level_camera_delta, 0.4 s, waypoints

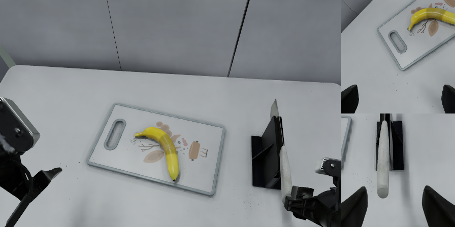R 269 509 167, 8 80 60, 99 2 -16, 55. L -228 417 211, 21 79 58, 66 32 -68, 87. Camera 710, 0 82 58, 100 0 0

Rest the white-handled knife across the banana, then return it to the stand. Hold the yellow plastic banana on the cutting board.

R479510518501501498496 L531504547492526512494
